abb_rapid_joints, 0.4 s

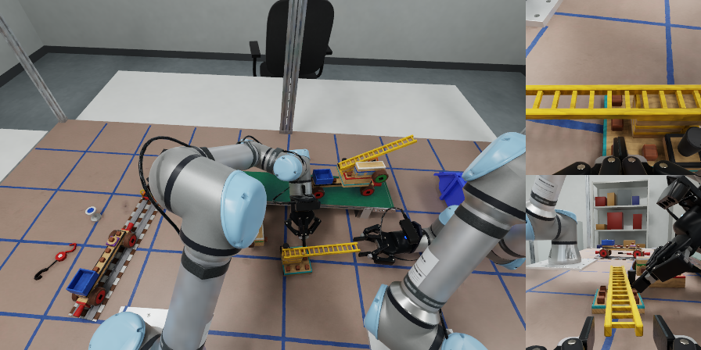R joints 52 -58 124 -69 -49 182, 343 -246 67, -16 99 -5, 99 16 1, 52. L joints -115 -126 -87 -96 66 153, 354 -65 51, -69 -12 -71, -17 99 0, 0. Camera -110 57 897, 67 3 -74, 6 -100 1
T_ROB_R: MoveAbsJ [51.5,-58.4,124.2,-69.2,-48.7,181.6], vmax, fine, tool0;
T_ROB_R: g_MoveTo 52.2;
T_ROB_L: MoveAbsJ [-115.2,-125.7,-87.0,-95.6,65.8,152.8], vmax, fine, tool0;
T_ROB_L: g_MoveTo 0.3;

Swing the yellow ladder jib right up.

T_ROB_R: MoveAbsJ [52.4,-58.6,124.6,-69.6,-48.0,181.6], vmax, fine, tool0;
T_ROB_R: g_MoveTo 51.8;
T_ROB_L: MoveAbsJ [-115.4,-125.7,-87.8,-94.7,65.6,152.6], vmax, fine, tool0;
